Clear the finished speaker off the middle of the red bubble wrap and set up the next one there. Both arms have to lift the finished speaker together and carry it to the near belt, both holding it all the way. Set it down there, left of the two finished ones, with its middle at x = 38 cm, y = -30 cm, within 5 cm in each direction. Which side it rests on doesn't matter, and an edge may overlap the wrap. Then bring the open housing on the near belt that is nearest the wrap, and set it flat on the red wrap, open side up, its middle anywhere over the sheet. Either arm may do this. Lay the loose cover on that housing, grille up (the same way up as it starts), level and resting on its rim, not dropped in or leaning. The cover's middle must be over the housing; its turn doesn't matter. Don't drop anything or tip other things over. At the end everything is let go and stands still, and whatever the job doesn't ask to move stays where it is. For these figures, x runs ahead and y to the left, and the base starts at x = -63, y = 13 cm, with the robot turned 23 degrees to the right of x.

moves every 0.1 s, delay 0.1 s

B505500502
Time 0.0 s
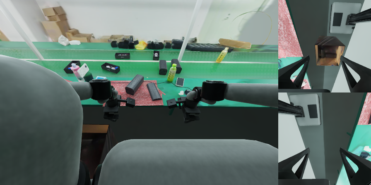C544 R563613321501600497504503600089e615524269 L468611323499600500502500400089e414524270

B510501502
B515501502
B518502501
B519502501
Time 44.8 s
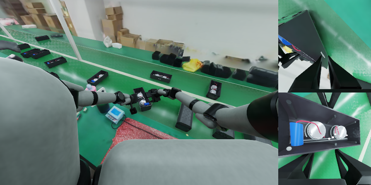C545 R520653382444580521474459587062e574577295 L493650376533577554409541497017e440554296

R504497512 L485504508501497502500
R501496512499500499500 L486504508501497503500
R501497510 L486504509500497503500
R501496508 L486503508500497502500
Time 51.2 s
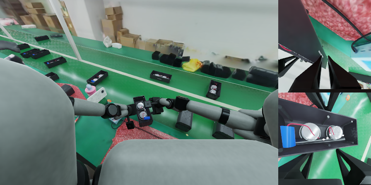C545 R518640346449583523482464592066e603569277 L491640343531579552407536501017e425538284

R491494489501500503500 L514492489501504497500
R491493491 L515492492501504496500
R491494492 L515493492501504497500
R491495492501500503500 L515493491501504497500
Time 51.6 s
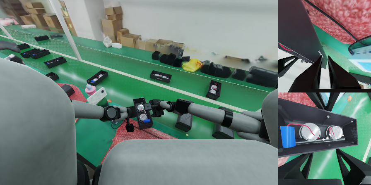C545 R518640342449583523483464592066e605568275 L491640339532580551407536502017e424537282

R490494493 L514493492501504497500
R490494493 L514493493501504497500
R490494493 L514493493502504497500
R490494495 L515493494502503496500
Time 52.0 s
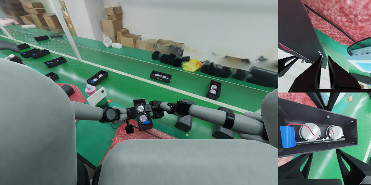C545 R518640340450583524484464592066e605568274 L491640337532580551407536503017e424537282

R490494496 L515493495501503496500
R491494497 L515492497501503496500
R491494498 L515493497501503497500
R491494498 L515493497501503497500
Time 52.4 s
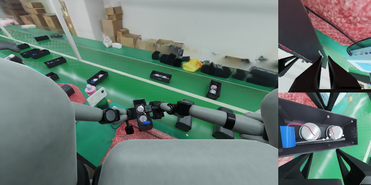C545 R518640339449583524484464592066e606567273 L491640336532579552407536503017e423537281

R491494498 L515493497501503497500
R490494498 L515494497501503496500
R490495498 L515494497501503496500
R490494498 L515493498501504497500
R491494498 L515493498501504497500
R491495498 L514493497501503496500
R491495498 L514493498501503496500
R490494498 L515494497501504497500
R490494498 L515494497501503497500
R491495498 L514494498501503497500 B495501495
R491494498 L515494497501503497500 B490501490
R490494498 L515494497501503497500 B485502486
R490494498 L515494497501503497500 B482502485
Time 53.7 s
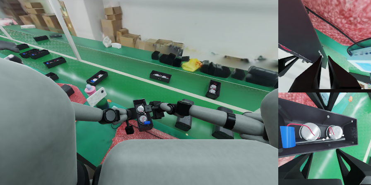C545 R518640338450583525485464592066e606567271 L492640336533579551407536504017e423537281

R490494498 L514494497501504497500 B481502484
R491495498 L515494497501504497500 B481502484
R491494498 L515494497501503496500 B481502484
R490494498 L514494498501503496500 B481503484
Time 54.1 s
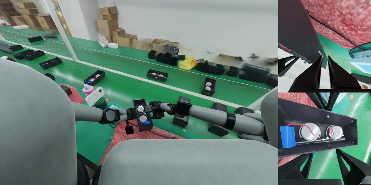C545 R521640337450583525485464592066e609568271 L495640335533579552407536504017e426538280

R490494498 L514493498501503497500 B481503484
R491494498 L514493498501503497500 B480502484
R490494498 L515494497501504497500 B480502485
R490494498 L514494497500503497500 B480502485
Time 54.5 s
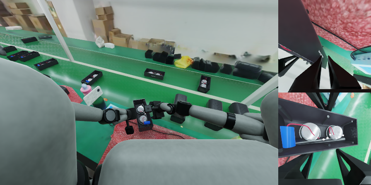C545 R520640338449583523483464592066e609568274 L493640335531579552407536502017e426538279

R490494498 L515494497501503497500 B481502485
R490494498 L514493498501503496500 B481502484
R490494498 L514494497500503497500 B481502484
R490494498 L515494497501503497500 B481502484
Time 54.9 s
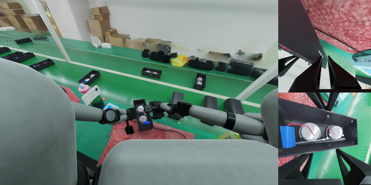C545 R521641339450583525485464592066e608568273 L494641336533579551407536504017e426538282

R490494498 L514493498501503496500 B481502484
R490494498 L514494497501503497500 B481502484
R490494498 L515494497501503497500 B481502484
R490495498 L515494497501503497500 B481502484
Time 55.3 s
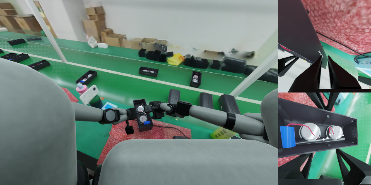C545 R521640336450583525485464592066e608567270 L494640334533579551407536504017e426537280

R490494498 L514494498501503497500 B480502484
R491494498 L514494498501503497500 B480502484
R490494498 L515494498501504497500 B480502484
R490494498 L515494498501504497500 B481502485
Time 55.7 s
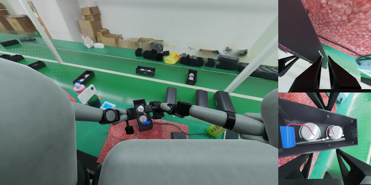C545 R520640339449583524484464592066e608567273 L494640336532579552407536503017e426537281

R491494498 L514494498501503496500 B481502485
R490494498 L514493498501503496500 B481502485
R490494498 L514493498501503497500 B481502484
R490494498 L514493498501503497500 B481502484
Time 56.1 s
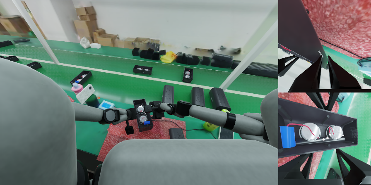C546 R518642335450583525485464592066e605570269 L491642333533579552407536504017e423539278

R490494498 L514494498501503497500 B481502484
R490494498 L514494498500503497500 B481502484
R490494498 L514494498500503497500 B481502484
R490494498 L514494498501503497500 B481502484
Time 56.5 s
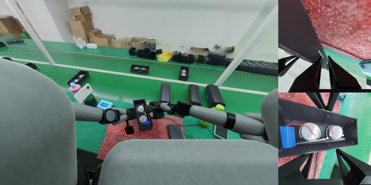C545 R522641340450583524485464592066e610568274 L496641337533579552407536504017e428538282

R490494498 L514493498501503497500 B481502484
R490494498 L514493498501503497500 B481502484
R490494498 L514494498501503497500 B481502485
R490494498 L514494498501503497500 B481502485
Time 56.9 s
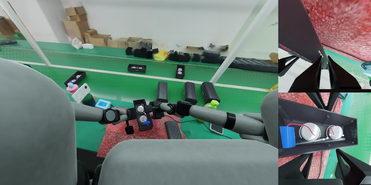C545 R519640339449583524484464592066e607567273 L492640336532579552407536503017e424537281

R490494498 L514494498501503497500 B480502484
R490494498 L515494498501503497500 B480502484
R490494498 L515494498501503497500 B480501484
R490494498 L514494498501503497500 B481501484
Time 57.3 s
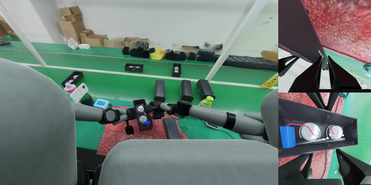C546 R518642340450583525485464592066e606570274 L492642338533579552407536504017e423540283

R490495498 L514494498501503497500 B481501484
R490494498 L514494498501503497500 B481502484
R490494498 L514494498501503497500 B481502484
R490494498 L514494498501503497500 B481502485
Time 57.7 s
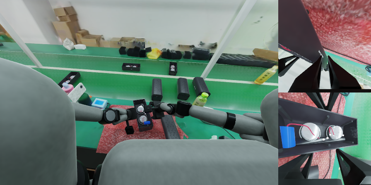C545 R519641339449583524484464592066e607569274 L492641336532579552407536503017e425538281

R490494498 L514494498501503497500 B481502485
R491495498 L514494498501503497500 B486502489
R490495498 L514494498501503497500 B491501494
R490494498 L514494498501503497500
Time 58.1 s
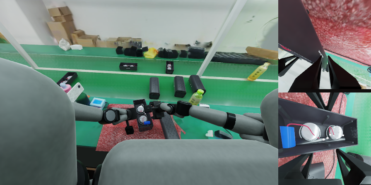C545 R514645341450583525485464592066e602572276 L488645339533579551407536504017e419542284

R490494498 L514494498501503497500
R490495498 L514494498501503497500
R490495498 L514494498501503497500
R490503498 L515502498501503497500
R490511498 L514511498501503497500
R490515497 L514515498500504497500
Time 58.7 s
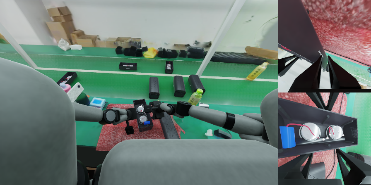C544 R522638344449583524484464592066e610564279 L496638341532579552407536503017e429534286

R490513498 L514513498500503496500
R490508500 L514508500502503497500
R490506500 L514505500502503497500
R495501500 L509501500501503497500
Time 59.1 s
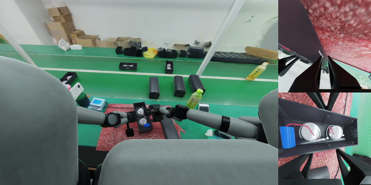C544 R522644344449583523484464592066e609567279 L496644341532580551407536503017e430539288

R498498501 L505498499501503496500
R500498502 L503497500501502497500
R502499501 L501498500
R504499502 L499498500
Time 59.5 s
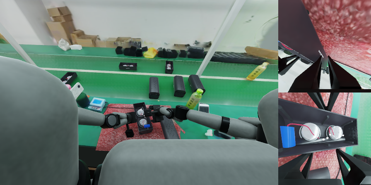C544 R523645343447582523483463591066e609567279 L496644340535579551408538504017e430539287

R505500503 L497498500
R506501503 L494499501
R508502503 L493500500
R509502504 L493501500
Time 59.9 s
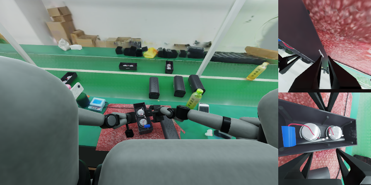C544 R523644343446581523483463591066e609567278 L496644340536578551408539505017e430539287

R507502504 L494501500
R506502504 L494501500
R506502503 L494501500
R506502503 L494501500
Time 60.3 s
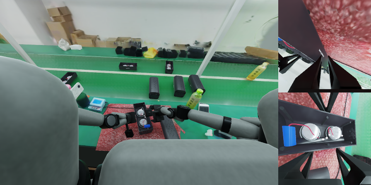C544 R523644343445581523482463591066e610566278 L496644340537577551408540505017e430539287

R506502503 L496501500
R505502503 L498501500
R504502501 L499501500
R502502500
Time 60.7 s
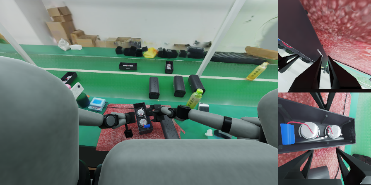C544 R524644344446581523483462591066e610566278 L495644340536578551408539505017e429539287

R501502500
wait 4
R506488502 L491487497
R512476503 L483473495499500499500
R520468504502495497500 L485467495495496494500
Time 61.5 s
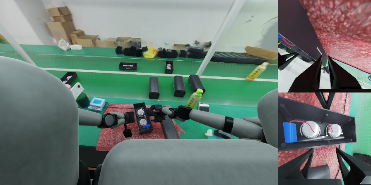C544 R525642343446581523484463592066e611564278 L493641339537578551408540506017e428536285

R524468503503491494500 L490473491491493490500
R520482498503487492500 L500482488488492488500
R514494494503485491500 L503487490488491487500
R511501492502484491506 L506488493489492487496
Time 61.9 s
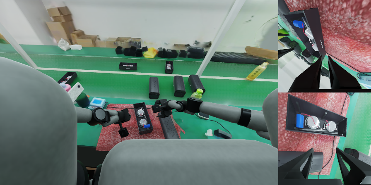C544 R533631345450584519466460585066e616553278 L490631335544579543416553489017e424527278

R511503489501484491506 L506490490488492487500
R513503493503485491505 L507490489488492487500
R512501493503484491500 L507491488487492487500
R512503491502484491500 L506491488487492487500
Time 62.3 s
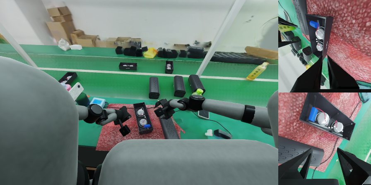C544 R537632341455589512447463576073e617549278 L491627331552577536427562473013e422526276

R512502492503485491500 L506490490488491487500
R512502492503485491505 L507490489488491487500
R513502492502484491505 L507491488487492487500
R513502493503484491505 L507491489487492487495
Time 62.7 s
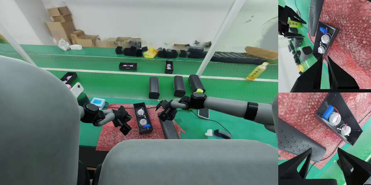C544 R541633338464593506425468558077e617546279 L493623326563572528445568451013e420525273

R513503492503485491500 L506490490488492487495
R512503491502485491500 L506490490488492487500
R513503492502484490500 L506490490488492487500
R513502493503484491500 L507490490488492487500
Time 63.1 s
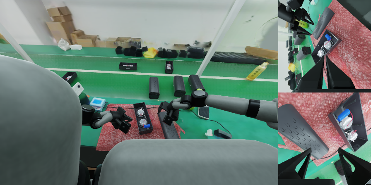C544 R545633335473596503413474542079e617544280 L495619323571565525461566436006e419525271

R512501493503484491500 L506491489487491487500
R512502492503485491506 L506490489487491487500
R512502493503485491506 L507490490488492487500
R511502492503484491506 L507490490488492487500
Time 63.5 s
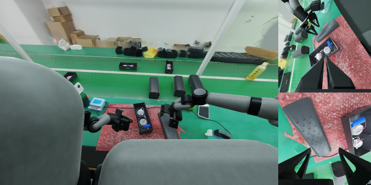C544 R551634332485599503403485518084e617541280 L496615318580555523484557420006e418525268

R511501493503484491500 L506490490487492486500
R510501494503484491500 L505492492490494490494
R508500494503485492500 L503496495494496494494
R504499496502490495500 L503498496497498497500
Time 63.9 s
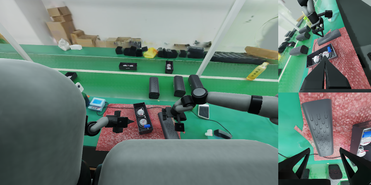C544 R555635330496600505400496497087e616540281 L497612316585546524499548412000e418526267

R502503497501495497500 L504499496498499497500
R501506498501497498500 L504499498
R500507497500497498500 L503499499
R500507497500497499500 L503499500498500499500
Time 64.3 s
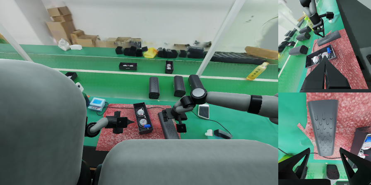C544 R556635330498600506400498492087e616540281 L498612315586545524500547412000e418526266

R501508497500497499500 L503499499
R501508496 L502499498499500499500
R499507496500498499500 L502499499
R499505497
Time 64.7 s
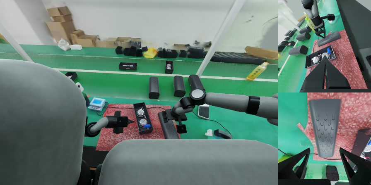C544 R557637329499600507401500490087e616541282 L498611315586544524501546411000e418526266

R499503497
R500503498
R500502498
R499502498
R499502498
R500502499
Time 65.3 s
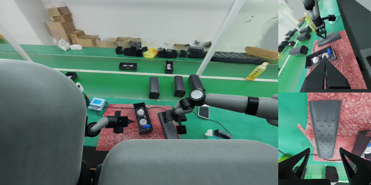C544 R556638329499600507401500489087e616541282 L498611315586544524502546411000e418526266

hold
hold
hold
R499510499
R498520498500499500500
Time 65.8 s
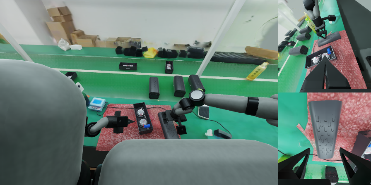C544 R557639329500600507401501488087e615543282 L498611315586544524502546411000e418526266

R497524496
R497520497
R497515499
R498510499
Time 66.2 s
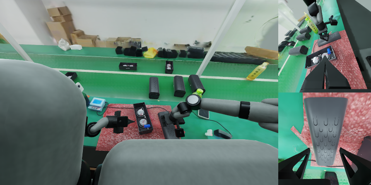C544 R556646328500600506401501487087e614547282 L498611315586544524502546411000e418526266

R498508499
R499508500
R499508501
R499506500
